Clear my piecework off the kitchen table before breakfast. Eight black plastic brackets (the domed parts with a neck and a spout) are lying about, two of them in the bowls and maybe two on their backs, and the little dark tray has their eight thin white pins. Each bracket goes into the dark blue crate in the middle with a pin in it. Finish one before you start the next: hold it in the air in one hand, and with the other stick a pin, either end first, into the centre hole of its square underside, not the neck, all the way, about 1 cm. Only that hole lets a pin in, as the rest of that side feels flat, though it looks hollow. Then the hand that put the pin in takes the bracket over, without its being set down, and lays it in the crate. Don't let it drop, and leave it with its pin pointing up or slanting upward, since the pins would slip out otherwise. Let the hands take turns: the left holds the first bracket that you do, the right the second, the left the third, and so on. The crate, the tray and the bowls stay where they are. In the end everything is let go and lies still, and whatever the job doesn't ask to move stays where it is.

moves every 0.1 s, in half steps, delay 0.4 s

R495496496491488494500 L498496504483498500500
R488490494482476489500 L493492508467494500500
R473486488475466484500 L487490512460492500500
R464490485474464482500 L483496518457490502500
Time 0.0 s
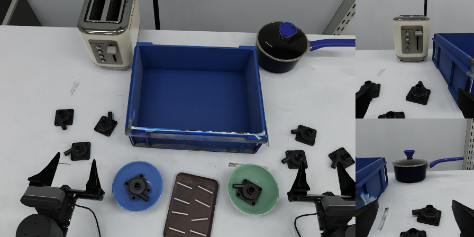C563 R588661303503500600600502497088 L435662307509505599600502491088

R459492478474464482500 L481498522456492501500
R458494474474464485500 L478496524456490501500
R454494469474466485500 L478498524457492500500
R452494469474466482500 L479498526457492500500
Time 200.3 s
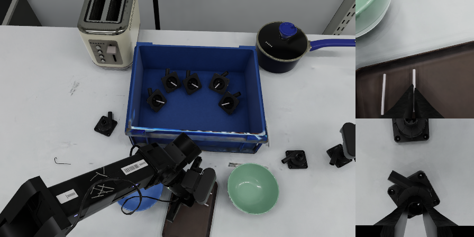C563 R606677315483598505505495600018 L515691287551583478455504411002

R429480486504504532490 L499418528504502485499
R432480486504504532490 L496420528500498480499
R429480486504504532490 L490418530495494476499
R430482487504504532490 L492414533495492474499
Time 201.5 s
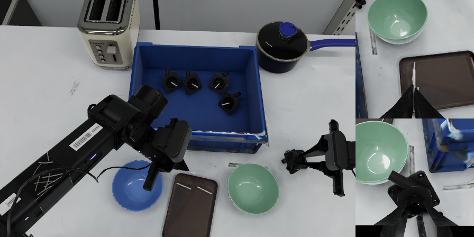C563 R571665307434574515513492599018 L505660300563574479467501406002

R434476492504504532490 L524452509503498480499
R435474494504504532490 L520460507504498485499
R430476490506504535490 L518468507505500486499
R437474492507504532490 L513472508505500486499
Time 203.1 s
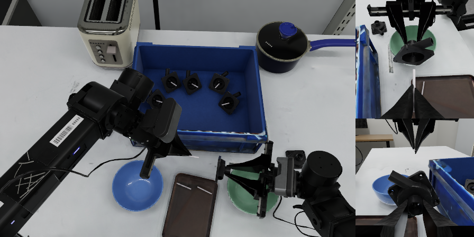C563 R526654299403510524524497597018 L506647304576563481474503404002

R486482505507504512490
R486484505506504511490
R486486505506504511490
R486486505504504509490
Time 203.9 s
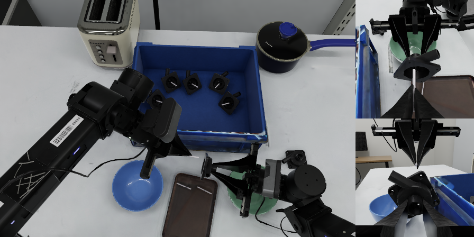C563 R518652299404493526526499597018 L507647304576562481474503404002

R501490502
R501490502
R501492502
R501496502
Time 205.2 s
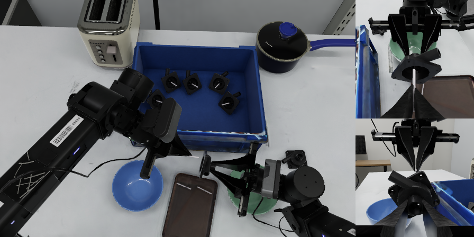C563 R518651300404490527527500596018 L506647304575563481474503404002

R500500500470496507490 L498518501506496525499
R500500500490498503490 L501514502507496530499
L501512502506498525499
L500510500506498521499
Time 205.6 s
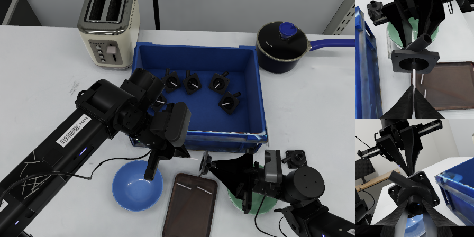C563 R518652301405490528522540589018 L506650303564575485474503403002

L501508502504496519499
L498506501502496513499
L496506501500498507499
L495504504
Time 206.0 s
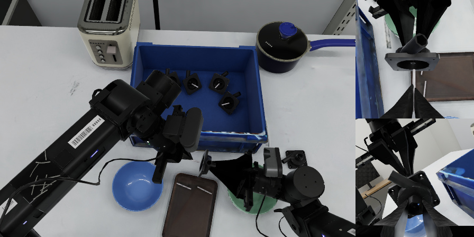C563 R518653301405490528521548585018 L507652303553584489474503403002

L497502502
L497502502
L497502502
L497502502
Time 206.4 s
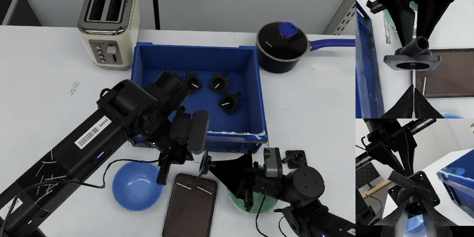C563 R518653301405490528520548585017 L507653303548587490475503403002

hold
hold
hold
hold
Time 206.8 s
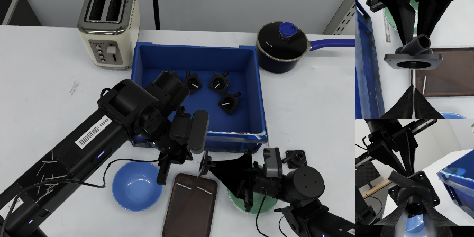C563 R518653301404490528520548585017 L507653303547588490475503403002

L503500500
L506500498
L508500497
L506500498
L504500499
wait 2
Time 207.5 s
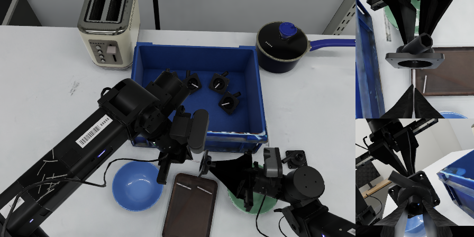C563 R518653301404490528520548585017 L507653303547588490475503403002

hold
hold
hold
hold
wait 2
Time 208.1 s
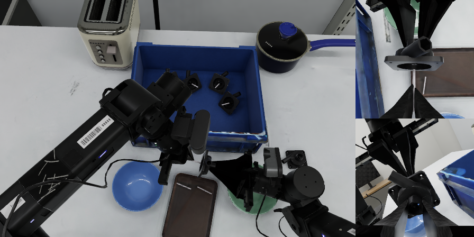C563 R518653301404490528520548585017 L507653303547588490475503403002

L502500499
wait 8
L505500496
L511498494
L514500495
L513502498
L510500497
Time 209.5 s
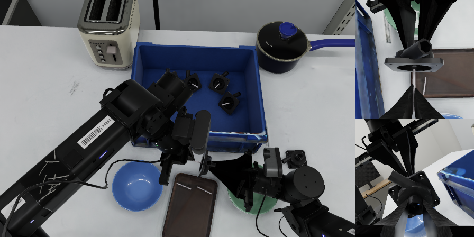C563 R518653301404490528520548585017 L508653303547588491475503403002

L510500497
L506500498
L504500499
hold
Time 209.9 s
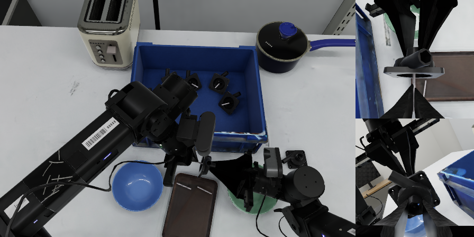C563 R518652301404490528520548586017 L510653302546588491475503403002

hold
hold
hold
hold
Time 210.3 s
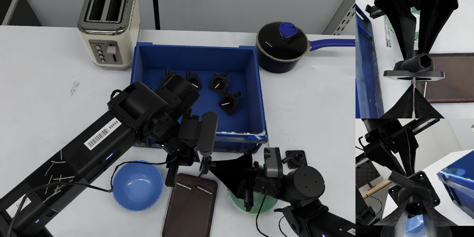C563 R518652301405490528520548586017 L511653302546588491476503403002

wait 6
L500498497499500498540
L500500497499500498540
L498500501501500502540
L495502504501498502532
L492502503501498502519
L494502502501498502508
L497500502
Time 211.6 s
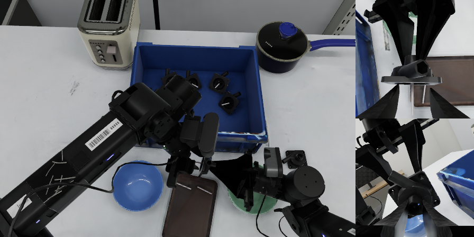C563 R518652301405490528520548586017 L512653302548587490475503403038

hold
hold
hold
L501504502496502488508
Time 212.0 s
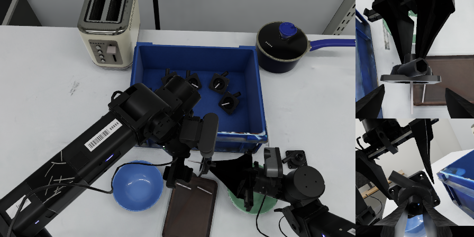C563 R518652301405490528520548586017 L511653302547588490475503403064

L501506502494502475508
L508502501492504463505
L519498498493504460500
L523496498493504460500
L525494496493504460500
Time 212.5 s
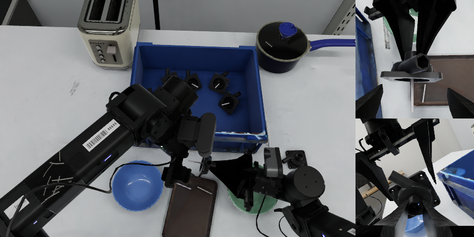C563 R518652301405490528520548586017 L510654302550586490476502403069

L522492496493504460500
L520490497492504459500
L518488497492504459500
L518488497493504460500
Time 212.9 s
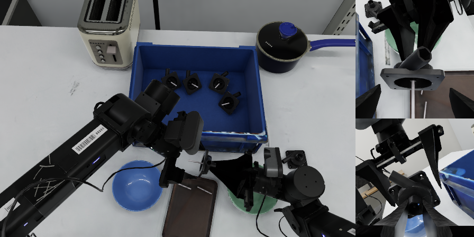C563 R518652301405490528520548586017 L513656302568572485476502403072

L515488496493502468500
L513488498495502474500
L507490500498502484460
L504492499500502493460
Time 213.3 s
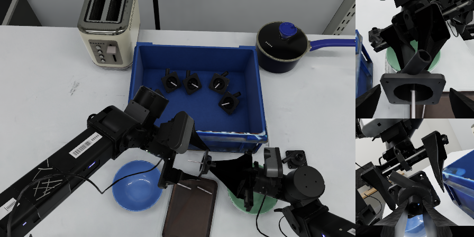C563 R518652301405490528520548586017 L516656301583553481476502403072

L502494499500502497460
L502496499499500498460
L502496499499502498460
L502496499500502497460
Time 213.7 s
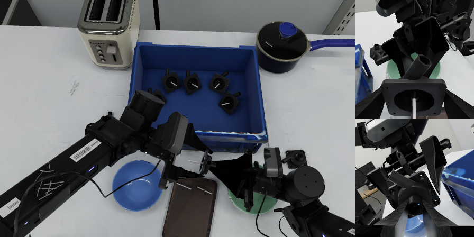C563 R518652301405490528520548585017 L518654301589541479476503403056

L502496499
L502496499
L502496499
L502496499
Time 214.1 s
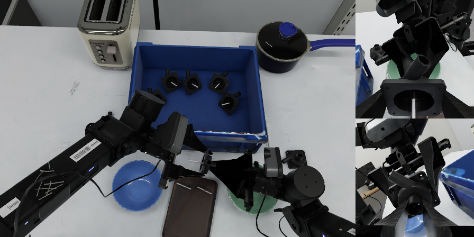C563 R518652301405490528520548585017 L518654301589541479476503403053

L502496499
L502496499
L502496499
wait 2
R500502500498500501523
R499502498498500501523
R500502500497500500518
L497510502499496506490
L497512502499496506490
L497510502499496506490
L498506501
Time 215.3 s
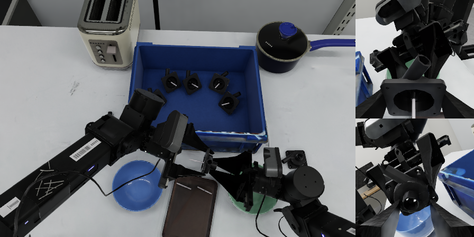C563 R518653301405490528520548585037 L518652300590538477474504404053

R512500496 L485500504
R525500494 L473496508
R520508490502498496500 L469482516500498503490
R510514487501498492500 L473468520500496503490
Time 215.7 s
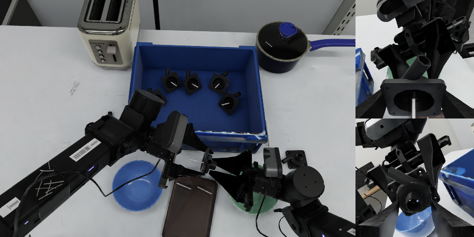C563 R518653301404490528520549585039 L518653301589539479475503403053

R494522489502496479500 L487472542499486508490
R485528494502496469500 L497486562495478514490
R485526496502496473500 L500498557494478515490
R483530498502498473500 L503508558492478516490
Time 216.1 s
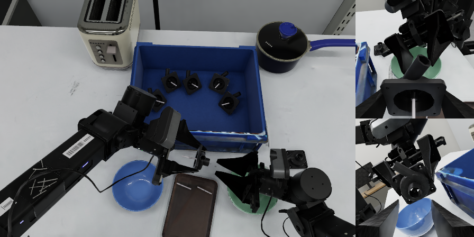C563 R521653300405491529521548585039 L513652303589542481478502403054

R478526497506498471500 L510512567493476518490
R478522497504498472500 L512514566495476516490
R478530497504498472495 L512514566495476516490
R475532496504496469495 L514512572495476516490
